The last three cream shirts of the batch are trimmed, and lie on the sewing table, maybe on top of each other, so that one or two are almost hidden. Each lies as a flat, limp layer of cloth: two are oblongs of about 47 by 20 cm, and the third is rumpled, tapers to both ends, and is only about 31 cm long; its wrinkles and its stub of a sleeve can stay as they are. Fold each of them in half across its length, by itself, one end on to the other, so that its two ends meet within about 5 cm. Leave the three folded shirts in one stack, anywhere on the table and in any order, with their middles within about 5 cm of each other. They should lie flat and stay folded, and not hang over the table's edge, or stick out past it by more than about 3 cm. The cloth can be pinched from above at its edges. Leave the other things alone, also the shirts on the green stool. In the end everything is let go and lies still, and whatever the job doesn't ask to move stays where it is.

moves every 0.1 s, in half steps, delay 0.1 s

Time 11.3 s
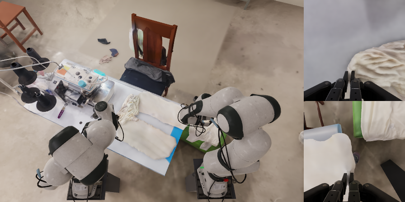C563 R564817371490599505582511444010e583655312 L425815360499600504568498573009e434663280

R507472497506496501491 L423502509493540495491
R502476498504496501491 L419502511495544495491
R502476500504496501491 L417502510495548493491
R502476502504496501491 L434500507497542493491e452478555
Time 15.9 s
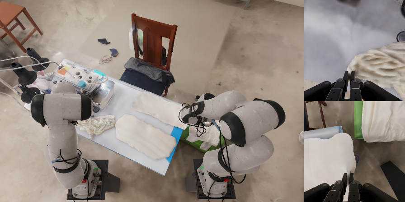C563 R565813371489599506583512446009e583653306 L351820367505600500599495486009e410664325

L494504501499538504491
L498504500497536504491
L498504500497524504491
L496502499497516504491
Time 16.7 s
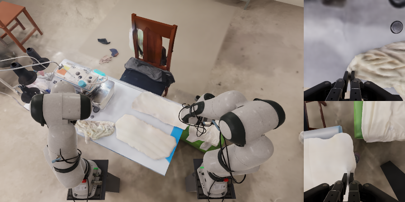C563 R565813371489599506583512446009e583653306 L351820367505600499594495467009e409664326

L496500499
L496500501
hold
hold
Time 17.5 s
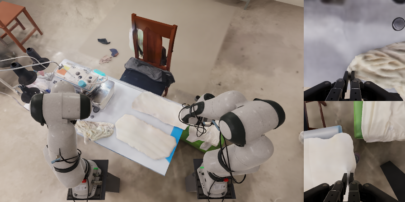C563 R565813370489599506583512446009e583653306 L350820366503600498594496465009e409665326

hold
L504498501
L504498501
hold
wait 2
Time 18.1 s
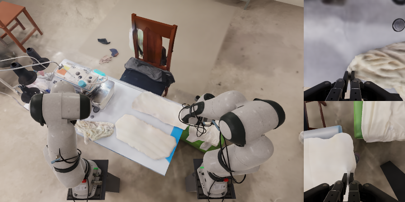C563 R565813370489599506583512446009e583653306 L350820367503600498594497466009e409664326

hold
hold
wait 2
L501500496500500500529
L501500496500500500529
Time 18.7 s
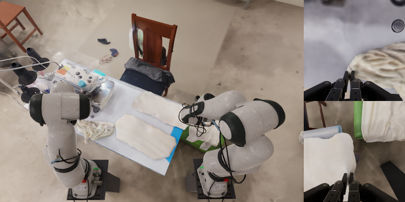C563 R565813370489599506583512446009e583653306 L350820367503600498594496466010e408664326

L500500498500500500527
L498500498500500500518
L498500500500500500508
hold
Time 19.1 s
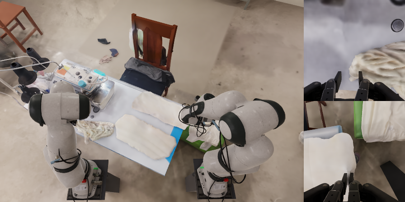C563 R565813370489599506583512446009e583653306 L351820367504600498594496466038e408664325

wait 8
L508464499
L519430497
L554426495502500500500
L595442492503500494500
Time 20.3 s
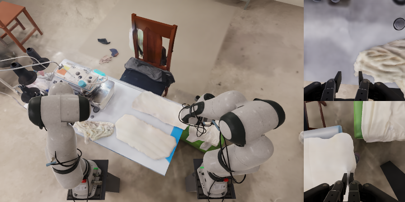C563 R565813370489599506583512446009e583653306 L348814367500600498594500465038e409662321

L616466483499500492500
L617482477497502495500e572496421
L609488480
L600488482
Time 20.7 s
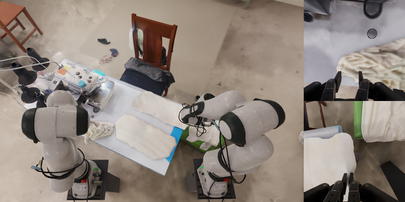C563 R565813370489599506583512446009e583653306 L363809367503600500593497464038e413657306

L596486484
L594486485499500504500
L592484485
L593484489
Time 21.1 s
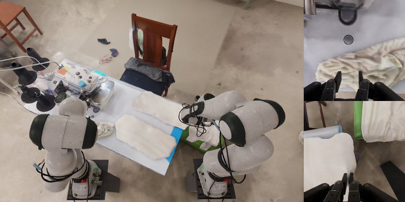C563 R565813370489599506583512446009e583653306 L380808365503600499593497462038e423658296

L595484492499500506500
L594486495
L595486504
L596488510501498504500
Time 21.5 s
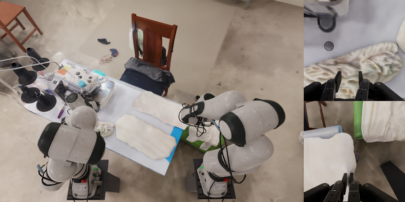C563 R565813370489599506583512446009e583653306 L393807364502600499592498461038e429661287

L599490517
L601492527502500500500
L600492533
L599494539e543530485
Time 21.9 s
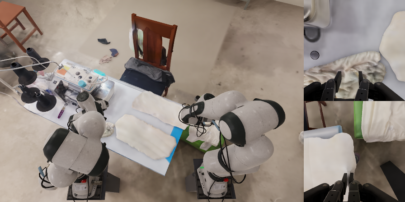C563 R565813370489599506583512446009e583653306 L406806366500600500592500460038e433663281

L598496545498500498500e542530503
L595498552497500495500
L590500558495500495500
L584502565495500495500
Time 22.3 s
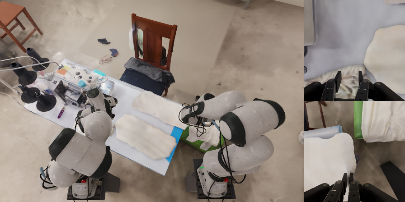C563 R565813371489599506583512446009e583653306 L420805372501600501591499458038e436665282

L582504568495500495500
L578506570493500495500
L575508573492500497500
L570508577492500497500
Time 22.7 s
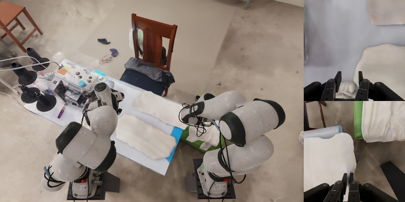C563 R565813371489599506583512446009e583653306 L433805383505600500590495457038e440668289

L568510578492500499500
L568512580492502499500
L568516580494502501500
L568518580494502501500
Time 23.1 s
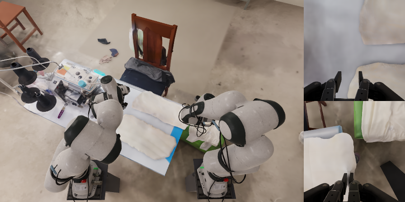C563 R565813371489599506583512446009e583653306 L442805394508600499590492457038e444672296

L568520580494502501500
L570520581492502499500
L566520578492502499500
L553520562492500499500
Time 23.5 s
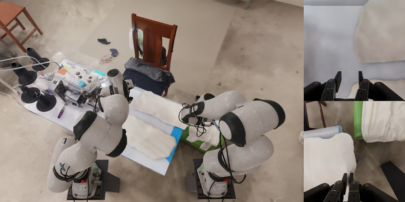C563 R565813371489599506583512446009e583653306 L450805404509600498589491455038e447677302

L548520553494500499500
L545520544494500499500
L544518540494500499500
L543518536492500497500
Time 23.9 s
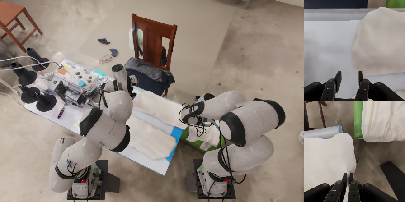C563 R565813371489599506583512446009e583653306 L455806411509600497589491455038e450682308

L537516531492500497500
L534516526494500497500
L533514524494498497500
L533514520494498497500
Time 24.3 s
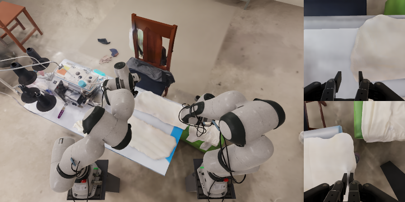C563 R565813371489599506583512446009e583653306 L457806415509600497588491454038e451685311

L534514518494498497500
L532516517494500497500
L528514513494500497500
L523514508494500497500
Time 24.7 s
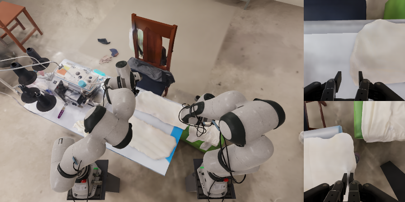C563 R565813371489599506583512446009e583653306 L459807418509600497588491454038e451687312

L521514506495498495500
L520512503495498495500
L520512503493498495500
L520512501495498495500
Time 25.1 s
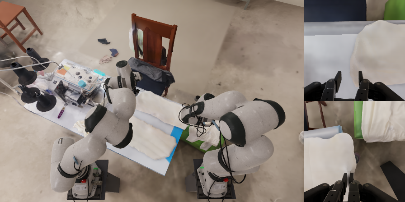C563 R565813371489599506583512446009e583653306 L460807418509600497588491454038e452687313

L518510503
L512508504
L506504501
L502502500
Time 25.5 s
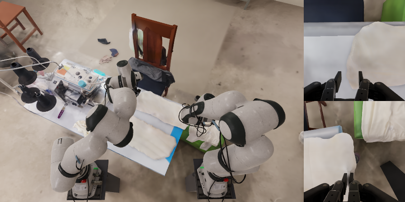C563 R565813371489599506583512446009e583653306 L462808418511599495588488455038e452689314

hold
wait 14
L501518504500502500500
L503536509
L502546511500504500500
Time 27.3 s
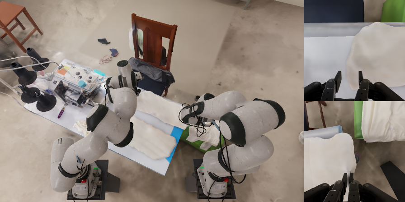C563 R565813371489599506583512446009e583653306 L462809419511599494589488455038e452690315

L504554515
L503554521502508502500
L502552525504508503500
L502542525506508503500
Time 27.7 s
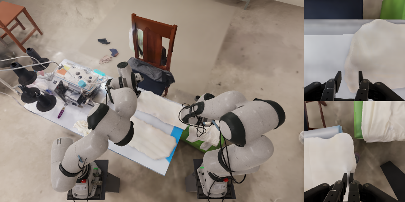C563 R565813371490599506583512446009e583653306 L463814418512599492588486456038e452691317

L502538523506506503500
L501536520506506503500
L501534520506506503500
L501534520506506503500
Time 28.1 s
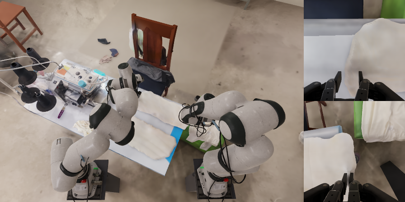C563 R565813371490599506583512446009e583653306 L463817418512599492588486455038e453694318

L500536522506506503500
L501536520506506503500
L501530520506506503500
L499526520506506503500
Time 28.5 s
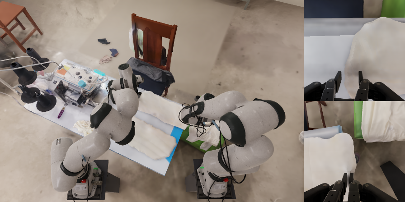C563 R565813370490599506583512446009e583653306 L463819418511599491588486455038e454695319

L501522520508504501500
L501520520508504501500
L499518520506506501500
L497518518506506503500
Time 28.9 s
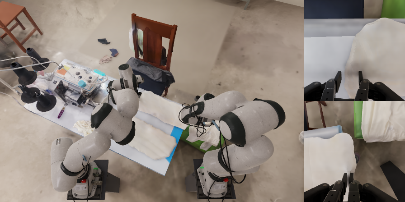C563 R565813370490599506583512446009e583653306 L463820419512599492588486455038e454696319

L498516514504504503500
L500512512
L501508508
L499506504
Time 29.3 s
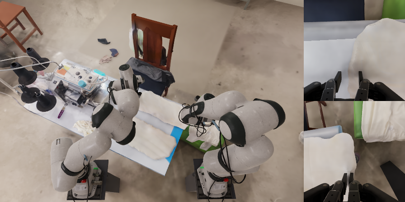C563 R565813370489599506583512446009e583653306 L463821420511599493587487453038e454697320

L498506502
L498504502
hold
hold
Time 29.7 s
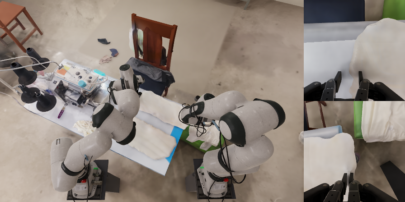C563 R565813370489599506583512446009e583653306 L463822421510599494587488453038e454698320

L498502500500500500462
L498506500500500500462
L498506500500500500465
L494506497500500502476
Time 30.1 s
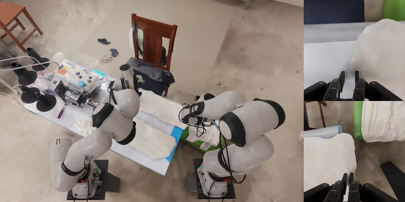C563 R565813370489599506583512446009e583653306 L464822421511599494587487453019e454698320

L493506495500500502485
L495506493500500502489
L495504493500500502489
L495504493500500502489
